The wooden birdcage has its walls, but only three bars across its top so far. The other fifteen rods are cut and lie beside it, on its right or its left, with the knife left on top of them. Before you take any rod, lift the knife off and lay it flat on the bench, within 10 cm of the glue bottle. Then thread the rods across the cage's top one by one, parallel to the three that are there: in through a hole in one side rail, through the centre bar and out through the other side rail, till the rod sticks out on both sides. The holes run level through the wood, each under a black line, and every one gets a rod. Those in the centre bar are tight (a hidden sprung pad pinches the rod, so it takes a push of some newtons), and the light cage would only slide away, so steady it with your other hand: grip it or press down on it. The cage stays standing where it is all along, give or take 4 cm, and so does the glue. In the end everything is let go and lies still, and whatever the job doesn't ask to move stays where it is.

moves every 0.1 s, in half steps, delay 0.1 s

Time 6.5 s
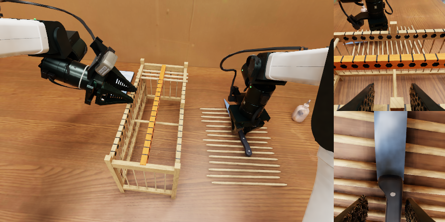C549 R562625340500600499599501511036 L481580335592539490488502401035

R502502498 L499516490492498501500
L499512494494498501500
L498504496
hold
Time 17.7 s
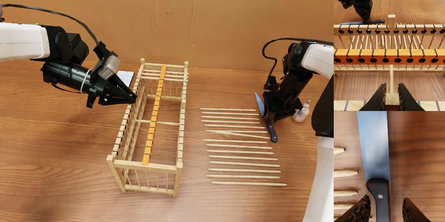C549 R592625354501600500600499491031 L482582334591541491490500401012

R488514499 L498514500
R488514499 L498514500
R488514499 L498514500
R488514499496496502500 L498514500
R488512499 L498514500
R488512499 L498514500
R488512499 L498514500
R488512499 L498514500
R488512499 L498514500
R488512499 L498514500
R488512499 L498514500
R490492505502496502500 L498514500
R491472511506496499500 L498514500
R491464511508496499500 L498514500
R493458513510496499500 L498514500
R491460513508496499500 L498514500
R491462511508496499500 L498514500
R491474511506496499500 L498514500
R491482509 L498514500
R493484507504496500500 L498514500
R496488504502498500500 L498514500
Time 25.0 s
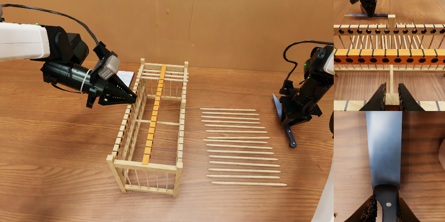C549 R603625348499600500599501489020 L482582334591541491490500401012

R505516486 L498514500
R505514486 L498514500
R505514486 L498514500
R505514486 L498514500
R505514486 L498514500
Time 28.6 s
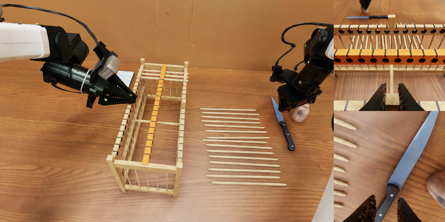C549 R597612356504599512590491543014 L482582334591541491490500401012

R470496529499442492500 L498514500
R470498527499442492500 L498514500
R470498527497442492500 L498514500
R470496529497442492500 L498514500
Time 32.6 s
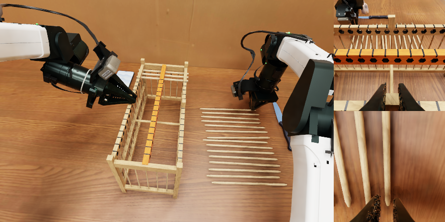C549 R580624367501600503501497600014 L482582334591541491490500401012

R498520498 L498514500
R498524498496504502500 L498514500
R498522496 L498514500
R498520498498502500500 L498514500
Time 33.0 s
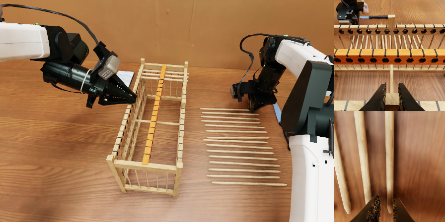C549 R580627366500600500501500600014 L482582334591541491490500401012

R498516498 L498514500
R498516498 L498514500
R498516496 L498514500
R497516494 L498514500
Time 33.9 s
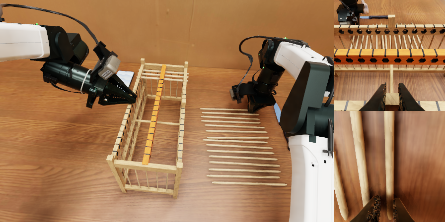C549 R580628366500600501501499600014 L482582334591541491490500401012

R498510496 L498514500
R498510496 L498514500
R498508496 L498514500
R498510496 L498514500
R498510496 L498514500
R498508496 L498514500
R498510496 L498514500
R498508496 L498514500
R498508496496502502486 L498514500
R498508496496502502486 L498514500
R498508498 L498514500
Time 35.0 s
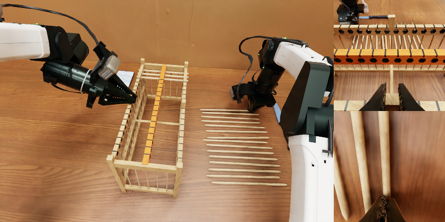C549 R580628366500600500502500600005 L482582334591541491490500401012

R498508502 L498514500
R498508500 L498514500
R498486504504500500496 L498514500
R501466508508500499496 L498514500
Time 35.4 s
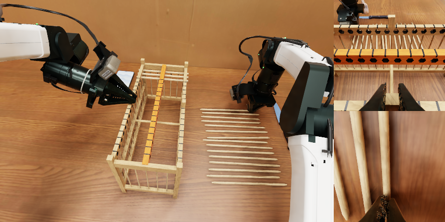C549 R580628366500600500502500600005 L482582334591541491490500401012

R501442512514500499496 L498514500
R502420518518500496496 L498514500
R502394496522502498496 L498514500
R502366478526504498496 L498514500
R504330453530506497496 L498514500
R508350473530506497496 L498514500
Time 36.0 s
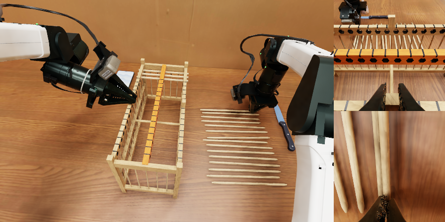C549 R579617361501600505503495600005 L482582334591541491490500401012

R509352463528508497496 L498514500
R509360447526510500496 L498514500
R509348427524510500496 L498514500
R512366453526508500496 L498514500
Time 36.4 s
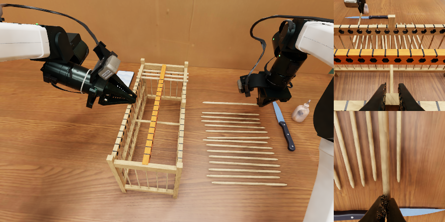C549 R579601353503599513506487599005 L482582334591541491490500401012

R501382466530508499496 L498514500
R487410463526506500496 L498514500
R479430472522504500496 L498514500
R481434486522504500496 L498514500
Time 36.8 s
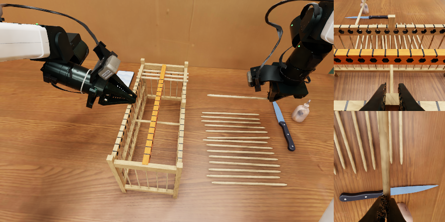C549 R579594348504598519509480598005 L482582334591541491490500401012

R477444494520502500496 L498514500
R479452494516500501496 L498514500
R481452494516500501496 L498514500
R482446498518502500496 L498514500
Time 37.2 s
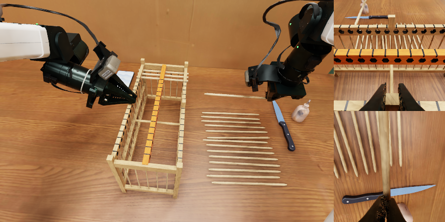C549 R576594348504598522510478597005 L482582334591541491490500401012

R478444496518500498496 L498514500
R482444496516500499496 L498514500
R491446495514500499496 L498514500
R499448494514502499496 L498514500
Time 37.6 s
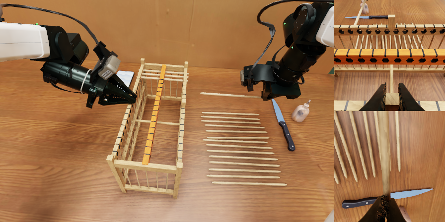C549 R573594349503597523509477597005 L482582334591541491490500401012

R499448494514502499496 L498514500
R499448494514502499496 L498514500
R501448494514500499496 L498514500
R501452494514500499496 L498514500
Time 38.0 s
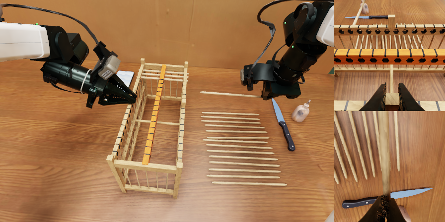C549 R573590349504596526510474596005 L482582334591541491490500401012

R500466496510500499496 L498514500
R500486498 L498514500
L498514500
R500504500 L498514500
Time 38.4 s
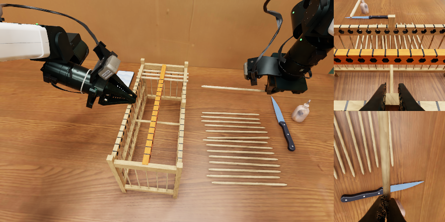C549 R573587348504596529510471595005 L482582334591541491490500401012

L498514500
L498514500
L498514500
R492500503 L498514500
R486500503 L498514500
R476500504 L498514500
R468500507 L498514500
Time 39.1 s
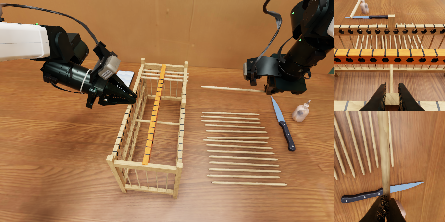C549 R572587348504596529510470595005 L482582334591541491490500401012

R474500504 L498514500
R478500504500504498496 L498514500
R482500506 L498514500
R480500506 L498514500
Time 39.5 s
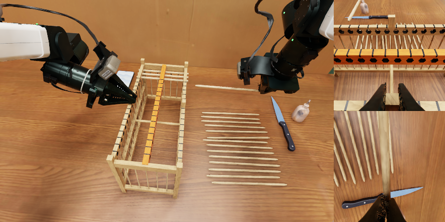C549 R568587349503595530510470595005 L482582334591541491490500401012

R488500505 L498514500
R490500505 L498514500
R490500505 L498514500
R486500505 L498514500
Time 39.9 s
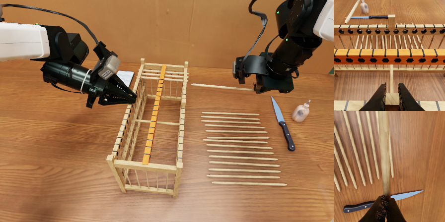C549 R565587349503595530511470595005 L482582334591541491490500401012

R492500505 L498514500
R496500504 L498514500
R500500504 L498514500
R502500504 L498514500
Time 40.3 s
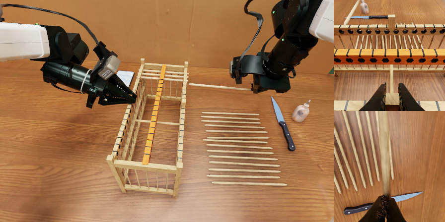C549 R564587349503595530511470595005 L482582334591541491490500401012

R500500504 L498514500
R500500504 L498514500
R500500504 L498514500
R502500504 L498514500
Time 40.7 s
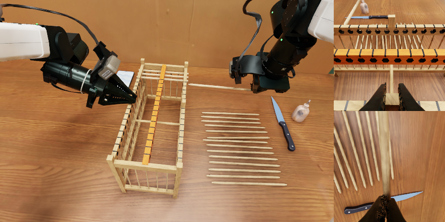C549 R564587349504595530511470595005 L482582334591541491490500401012

R502500504 L498514500
R500500504 L498514500
R500500504 L498514500
L498514500
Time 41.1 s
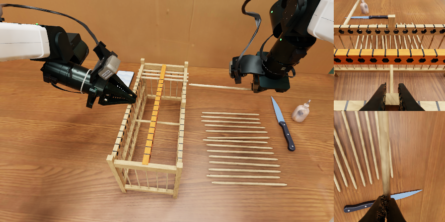C549 R564586350505595530511470595005 L482582334591541491490500401012

R500504502 L498514500
R500506500 L498514500
R500504500 L498514500
L498514500
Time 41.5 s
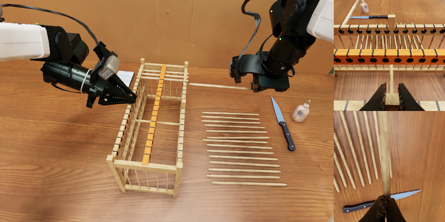C549 R564587350505595530511470595005 L482582334591541491490500401012

L498514500
L498514500
L498514500
L498514500
R496500500 L498514500
R492500501 L498514500
R486500501500498502496 L498514500
R480500500500496502496 L498514500
R476500500 L498514500
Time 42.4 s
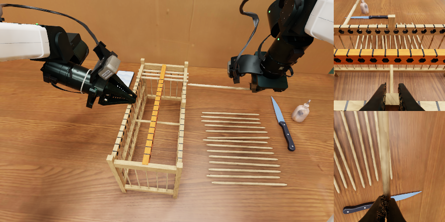C549 R563587350504595530510470595005 L482582334591541491490500401012

R474500500500500500496 L498514500
R468500503 L498514500
R464502503 L498514500
R458504504 L498514500
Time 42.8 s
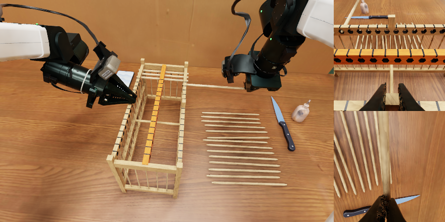C549 R558587351504595530509470595005 L482582334591541491490500401012

R456504502 L498514500
R454504504 L498514500
R458504504498502498496 L498514500
R472502503 L498514500
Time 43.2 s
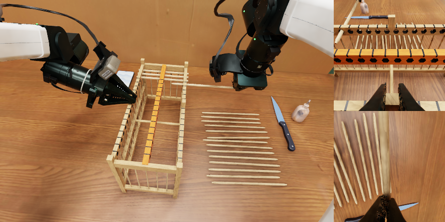C549 R550587352504595530508470595005 L482582334591541491490500401012

R478500502 L498514500
R482500502 L498514500
R480502502 L498514500
R484502501 L498514500
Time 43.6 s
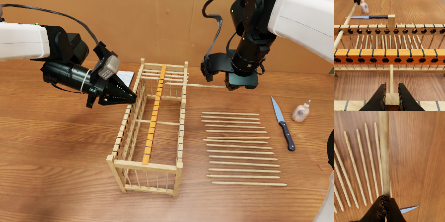C549 R546587352505595529509470595005 L482582334591541491490500401012

R486502499 L498514500
R486502501 L498514500
R484502501 L498514500
R482504502 L498514500
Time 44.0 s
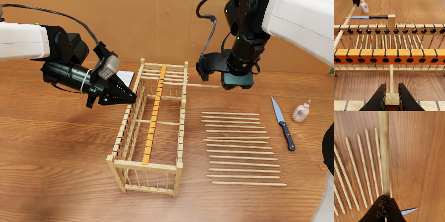C549 R544587352505595529509470595005 L482582334591541491490500401012

R486504499 L498514500
R488506499 L498514500
R488508501 L498514500
R488508501 L498514500
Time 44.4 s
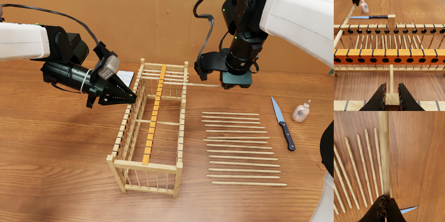C549 R544586352506595530509470595004 L482582334591541491490500401012

R488508501 L498514500
R488508499 L498514500
R490508499 L498514500
R494508501 L498514500
R496506500 L498514500
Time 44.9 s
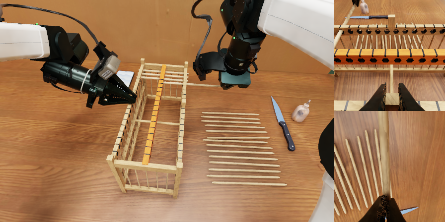C549 R543587352506595530510470595004 L482582334591541491490500401012

R496506500 L498514500
R496506500 L498514500
R496504500 L498514500
R496504498 L498514500
R496504500 L498514500
R496504500 L498514500
R498504498 L498514500
L498514500
L498514500
L498514500
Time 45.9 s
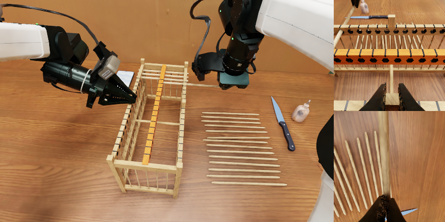C549 R542587353506595530510470595005 L482582334591541491490500401012

R502502496 L498514500
R502502496 L498514500
R502500496 L498514500
R494502499 L498514500
R488502499500500502496 L498514500
R472502501500498504496 L498514500
R460502504 L498514500
R452500504 L498514500
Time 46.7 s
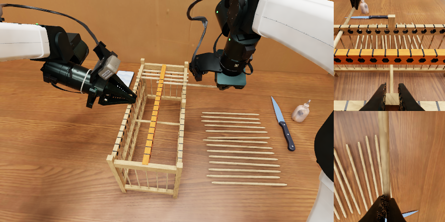C549 R539588352505595530510470595004 L482582334591541491490500401012

R448498507 L498514500
R446498507 L498514500
R446496505 L498514500
R444496505 L498514500
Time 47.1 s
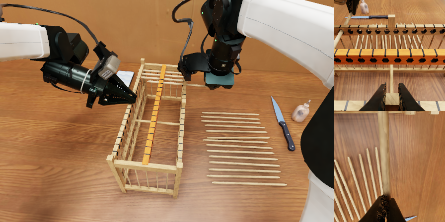C549 R532588354506595530509469595005 L482582334591541491490500401012

R444496505 L498514500
R444496505 L498514500
R444496505 L498514500
R448498505 L498514500
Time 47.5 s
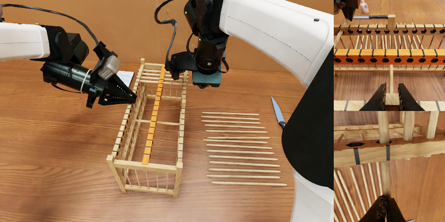C549 R525588354507595530509470595005 L482582334591541491490500401012

R454498506501498506496 L498514500
R466498505501498506496 L498514500
R476498504501498506496 L498514500
R496498500501498506514 L498514500
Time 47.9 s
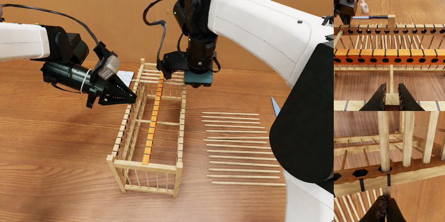C549 R522588354507595530509469595006 L482582334591541491490500401012

R514496499498498504510 L498514500
R546498496498498502506 L498514500
R580492499 L498514500
R604484497502500496500 L498514500
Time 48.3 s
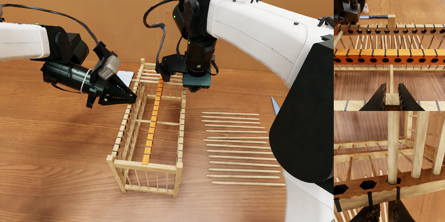C549 R523592354504596527508472596014 L482582334591541491490500401012

R610480498500500496500 L498514500
R603484505498496498500 L498514500
R597492511498494500500 L498514502
R573490507 L498514500
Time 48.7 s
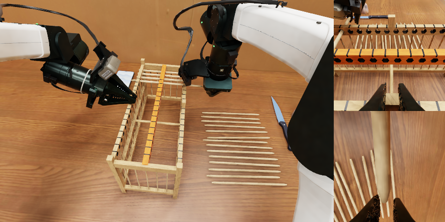C549 R538595355505597523510477597014 L482582334591541490490500401012

R571504508494494499500 L498514500
R577518511492494499500 L498514500
R584528518490494499500 L498514500
R574512519494496499500 L498514500
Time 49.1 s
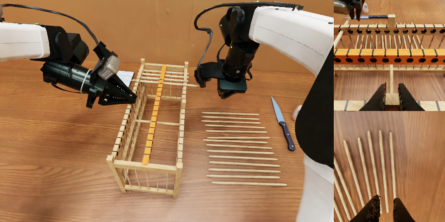C549 R548601355503599517508483598014 L482582334591541490489500401012

R574504521496496500500 L498514500
R578504523496494500500 L498514500
R587512526496494500500 L498514500
R574506519 L498514502
